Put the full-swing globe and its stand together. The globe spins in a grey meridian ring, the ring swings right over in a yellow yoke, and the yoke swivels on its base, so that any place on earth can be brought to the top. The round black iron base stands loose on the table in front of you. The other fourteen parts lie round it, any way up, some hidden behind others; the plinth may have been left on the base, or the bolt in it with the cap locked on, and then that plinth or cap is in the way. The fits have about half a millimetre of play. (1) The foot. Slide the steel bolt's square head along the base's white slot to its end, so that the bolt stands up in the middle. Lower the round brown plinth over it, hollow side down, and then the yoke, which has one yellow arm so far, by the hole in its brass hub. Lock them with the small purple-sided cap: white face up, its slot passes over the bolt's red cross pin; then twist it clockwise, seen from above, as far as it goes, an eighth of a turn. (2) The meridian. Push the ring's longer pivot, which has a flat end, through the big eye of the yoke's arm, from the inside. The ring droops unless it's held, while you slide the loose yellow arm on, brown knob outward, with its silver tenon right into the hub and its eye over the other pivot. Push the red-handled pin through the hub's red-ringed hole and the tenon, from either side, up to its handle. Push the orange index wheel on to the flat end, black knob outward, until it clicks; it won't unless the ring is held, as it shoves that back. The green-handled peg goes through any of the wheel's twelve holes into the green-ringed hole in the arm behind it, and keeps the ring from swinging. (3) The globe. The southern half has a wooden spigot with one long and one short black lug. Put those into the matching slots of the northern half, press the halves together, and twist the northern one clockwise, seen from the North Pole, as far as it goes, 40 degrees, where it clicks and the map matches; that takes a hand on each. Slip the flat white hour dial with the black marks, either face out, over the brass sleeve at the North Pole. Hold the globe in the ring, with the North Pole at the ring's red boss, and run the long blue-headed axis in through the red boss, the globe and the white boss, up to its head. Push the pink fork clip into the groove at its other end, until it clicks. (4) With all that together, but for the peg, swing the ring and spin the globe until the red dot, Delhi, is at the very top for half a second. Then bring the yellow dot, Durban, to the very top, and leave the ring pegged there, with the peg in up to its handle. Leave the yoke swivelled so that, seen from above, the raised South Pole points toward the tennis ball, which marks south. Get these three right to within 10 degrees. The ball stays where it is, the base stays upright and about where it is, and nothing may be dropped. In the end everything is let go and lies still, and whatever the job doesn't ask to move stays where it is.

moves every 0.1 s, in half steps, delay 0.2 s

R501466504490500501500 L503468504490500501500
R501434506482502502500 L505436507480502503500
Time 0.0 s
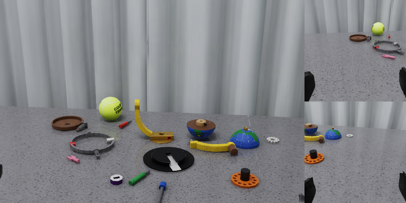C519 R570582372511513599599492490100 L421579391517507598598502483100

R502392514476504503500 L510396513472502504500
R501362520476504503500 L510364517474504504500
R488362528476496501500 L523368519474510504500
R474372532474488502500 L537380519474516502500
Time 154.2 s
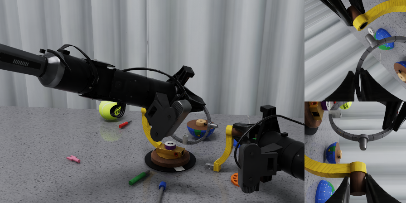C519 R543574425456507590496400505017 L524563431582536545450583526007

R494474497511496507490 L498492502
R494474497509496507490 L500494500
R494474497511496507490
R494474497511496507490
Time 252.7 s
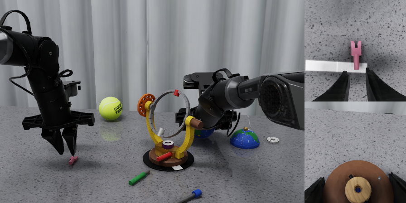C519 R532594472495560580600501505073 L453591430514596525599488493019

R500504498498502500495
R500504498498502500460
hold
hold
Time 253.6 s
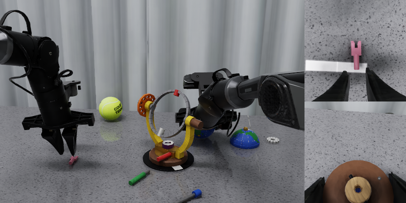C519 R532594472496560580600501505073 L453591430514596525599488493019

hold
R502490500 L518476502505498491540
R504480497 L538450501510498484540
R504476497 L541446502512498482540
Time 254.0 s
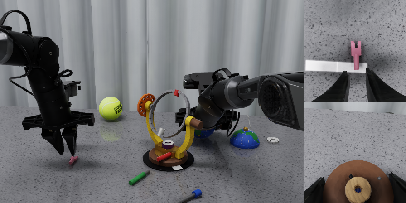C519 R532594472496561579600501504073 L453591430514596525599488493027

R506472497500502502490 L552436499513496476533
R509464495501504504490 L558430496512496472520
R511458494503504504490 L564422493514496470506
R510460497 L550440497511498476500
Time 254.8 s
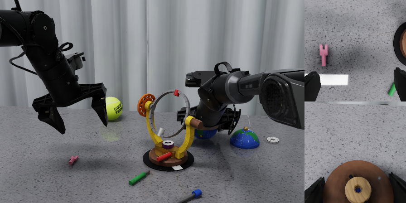C519 R533593469498566575600503499073 L464575428530588536595470493087

R527452478501512510490 L552442481504498471500
R532462471498516512490 L555436474506498467500
R538468465494520517490 L564426467505498463500
R531470476498516514490 L551442477504498471500
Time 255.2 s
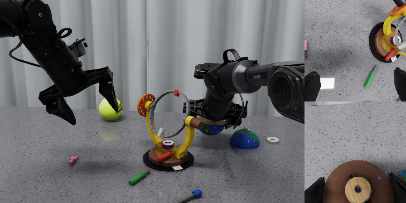C519 R537589464501570572599508491073 L471567424541583538591459493087

R530472472498516514490 L547444473502500471500
R532476465496520515490 L550438469502500467500
R535478461494522517490 L554430464501500465500
R542482450491528519490 L553428460501500462500
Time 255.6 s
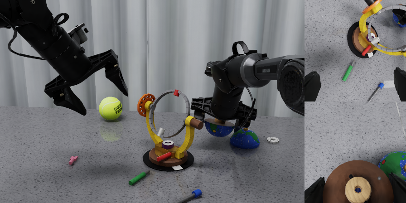C519 R541588458503574567597514480073 L477558419550577540585448492087

R546486437487532522490 L553430456499500462500
R546490427485536524490 L549434449495500460500
R546492423483536525490 L549440443491502461500
R531492449490524516490 L537458461492502471500
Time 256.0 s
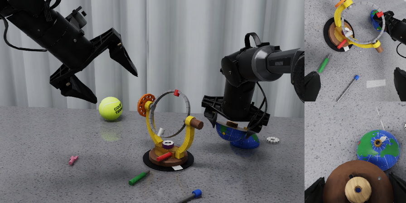C519 R547587448506580560590521463073 L483548412562568540576436491087

R529496448490524516490 L541470462490502471500
R530500437486528518490 L547478457488500469500
R525502448488524514490 L542484466488500473500
R524504442486526514490 L546494486491500479500
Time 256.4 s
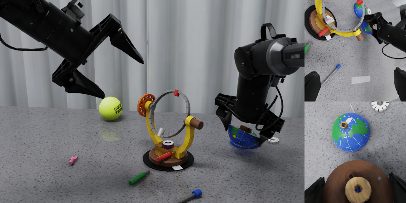C519 R551586438507585552581526447073 L486543403570561537568427493087

R525508432484528516490 L555504501494498483500
R523508444486524514490 L549504505494498485500
R520510439484526514490 L538502509494498487500
R518512429482528515490 L526498511495498491500
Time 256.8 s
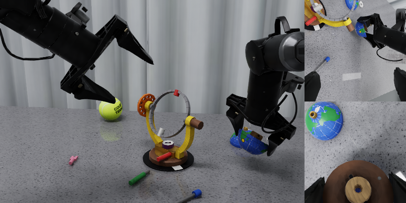C519 R554585427507589544569528433073 L491543399575557534562422494087

R516514439484524512490 L523496509497498490500
R511516432482526517490 L521494509497498490500
R506518425479530521490 L521494509497498490500
R485518423478532529490 L517496506497498492500
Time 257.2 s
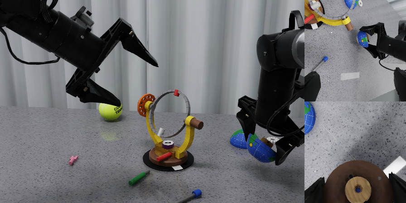C519 R556585417505593537556528422073 L493544399575557534561421495087

R468518430481532535490 L510494503
R445514451485526540490 L506494501
R429510467490522544490 L502496500
R418504479492520545490 L502496500
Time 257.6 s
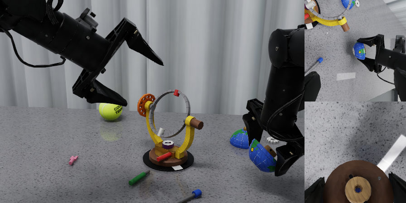C519 R552584407496595530538530412073 L495544400576555534559419497087

R411500486492518547490
R410494494495518549490
R409490496495518551490
R411484498495520551490
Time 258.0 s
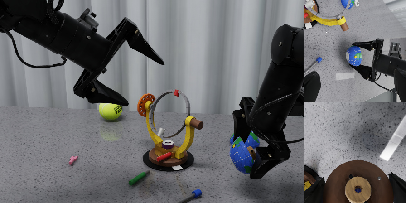C519 R540582403478593530519535408073 L495544400577554534559419497087

R411480498493520551490
R415474500491520552490
R417470499491520554490
R419466499489520554490
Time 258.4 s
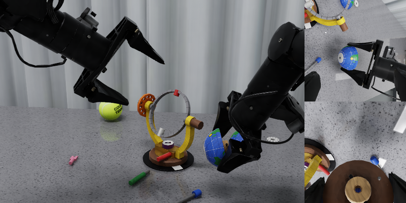C519 R527577403459585533500537407073 L495544400577554534558419497087

R421462501487520554490
R425458500487520554490
R430456502485520555490
R434454501483520555490
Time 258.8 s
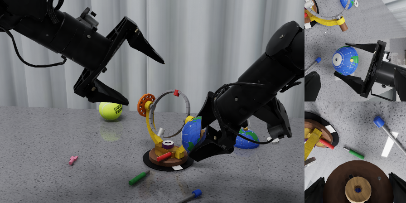C519 R516571402444574536482532407073 L495544400577554534558419497087

R438452503481522555490
R442448504481522555490
R446446503479520555490
R460462505484514543490
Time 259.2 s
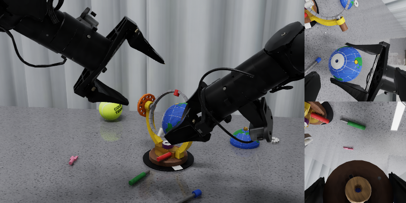C519 R507563402432561540465521409073 L495544400577554534558419497087

R466466505483512541490
R468468504483512539490
R468466504483512539490
R475472506486508532490
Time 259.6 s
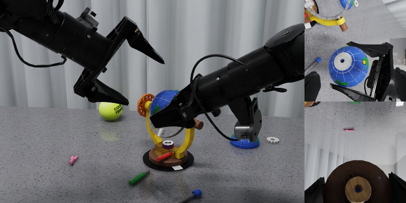C519 R503556402425550543455509411073 L495544400577554534558419497087

R476476505486506528490
R478478505486506528490
R480478505486506528490
R480476503486506528490
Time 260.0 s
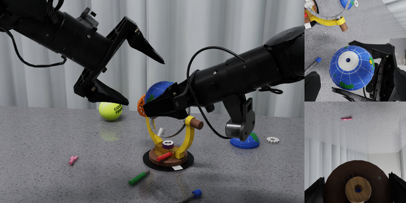C519 R500552403422544545450501413073 L495544400577554534558419497087

R480476503486506528490
R480478503486506528490
R482484504487504524490
R484488504489502520490
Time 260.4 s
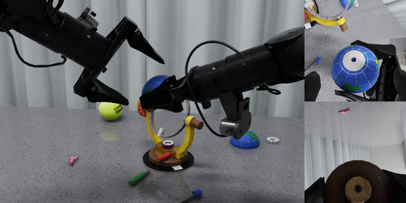C519 R499550403421539547447494415073 L495544400577554534558419497087

R486492504490500516490
R486492504492500515490
R486494504492500515490
R486494504492500515490
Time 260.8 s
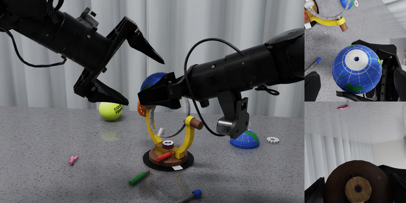C519 R499549403420537547446492416073 L495544400577554534558419497087

R488496504494500513490
R492500503493500509490
R494504503495498505490
R496504503
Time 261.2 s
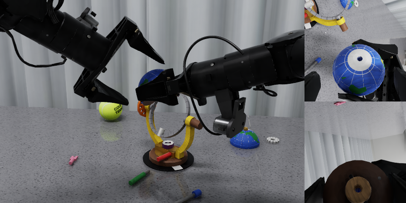C519 R498547403419534547446488417073 L495544400577554534558419497087

R498502500
R500498498
R500496498
R500498498
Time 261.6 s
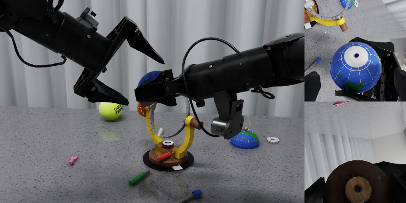C519 R497548404418534547446485417073 L495544400577554534558419497087

R497498496
R497498496
hold
hold
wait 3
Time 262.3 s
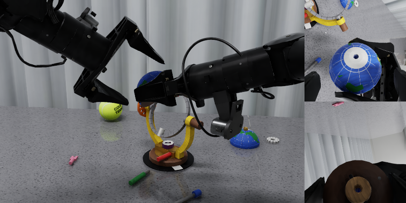C519 R497548404418534546447485417073 L495544400577554534558419497087

L507506505
L512512511500502500500
L512512511
L514512510
L513508508
L513506506
L515506504
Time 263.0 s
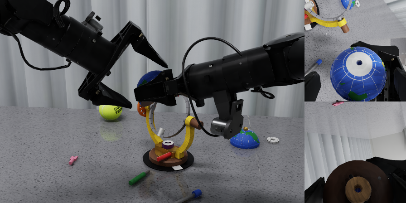C519 R497548404418534546447485417073 L497546402577555534559419497087

L516506502
L516506502
L514504502
L508502501
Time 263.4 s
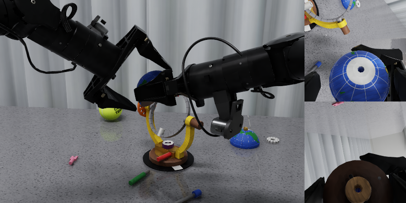C519 R497548404418534546447485417073 L499547403576555534559419497087

L506498499
L504496499
L502496498
L502496498
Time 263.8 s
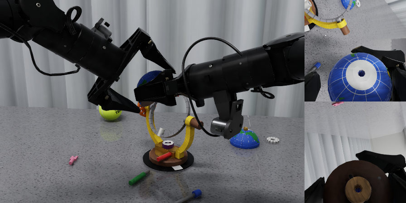C519 R497548404418534546447485417073 L500548404577555533559419497087

L502496498
hold
hold
hold
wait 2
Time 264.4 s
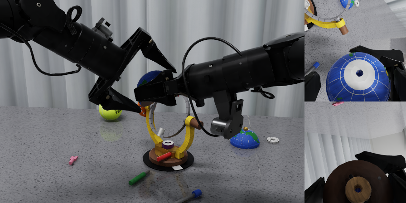C519 R497548404418534546447485417073 L500548403577555533559419497087

L500500500502500498481
L500500500502500498481
L498502500500500500491
L498500498500500500495
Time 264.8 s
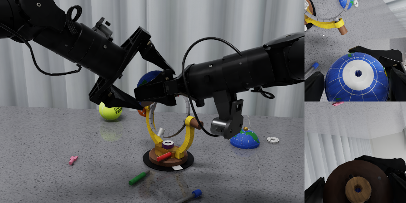C519 R497548404418534547447485417073 L501548404577554533558419496076

L498500498500500500495
L498502498500500500495
L498502498500500500460
hold
hold
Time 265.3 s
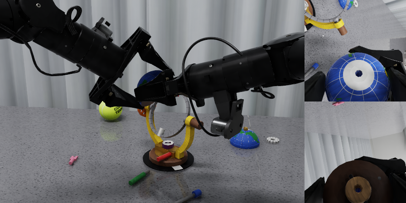C519 R497548404418534547447486417073 L501548404577554534558419496073

hold
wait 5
R500500500500500500514
R500500500500500500514
R500500500500500500512
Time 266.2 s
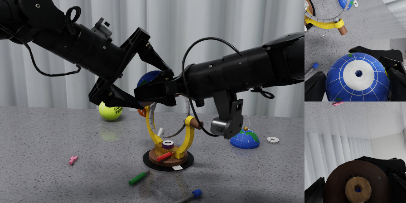C519 R497548404418534546447486417074 L501548404578553534558419496073

hold
hold
hold
hold
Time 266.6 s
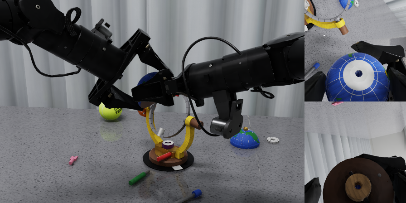C519 R497547404418533546447485417086 L500549403577554533558419496073

R523494489
R543486478
R554482470
R554488468
R541510478506496485500
R531530490510490472500
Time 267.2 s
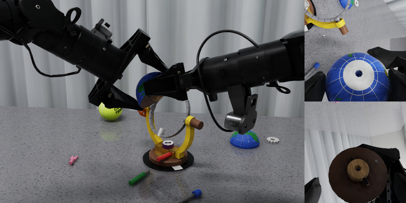C519 R503544401418532547447486416086 L500549403577554533558419496073

R528544498515486462500
R529544502519484459500
R533548508518482457500
R536552511518482457500
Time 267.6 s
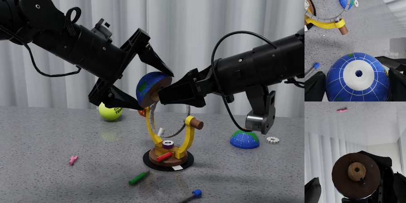C519 R508546398419540544452498413086 L500548403577554533558419496073

R541554517516482457500
R543554518516482457500
R546554524514484456500
R547554530516484455500
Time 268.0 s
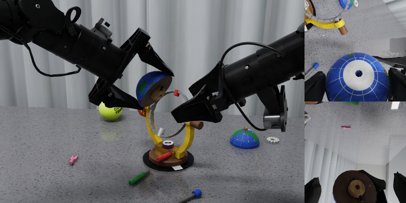C519 R512552397424553539464517408086 L500548403577554533558419496073

R548554538516484455500
R547554546518484455500
R548554552518484455500
R548552556520484455500
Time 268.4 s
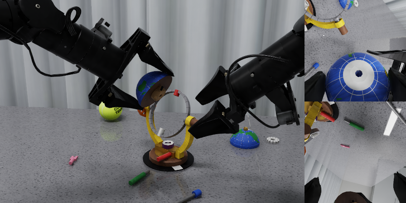C519 R518559400433565535481531407086 L500548403577554533558419496073

R546550558520484455500
R547546562522484455500
R549542564524482454500
R549540566526482452500
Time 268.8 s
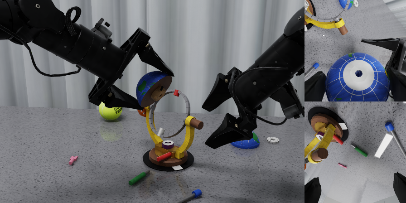C519 R524566406444576534499540408086 L500548403577554533558419496073

R552536568526480452500
R552534568526480452500
R552530570526478452500
R554526569526478452500
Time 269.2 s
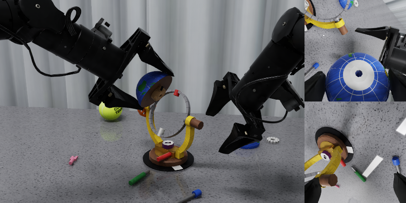C519 R530573413457583534519546413086 L500548403577554533558419496073

R554522569526478452500
R554518569525476450500
R554514569527474450500
R554510571527474450500
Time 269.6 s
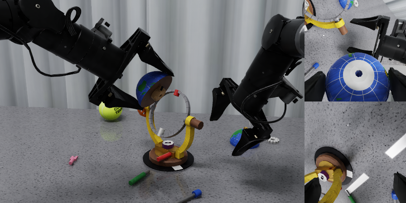C519 R536578421469588535540546420086 L500548403577554533558419496073

R554506571527474450500
R555504573527474448500
R553500574527472448500
R553494574527470448500
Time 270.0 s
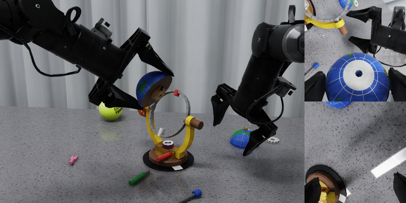C519 R541583429482591537560540430086 L500548403577554533558419496073

R551490574527470448500
R549486574527470448500
R549482576527468448500
R547480578527468446500
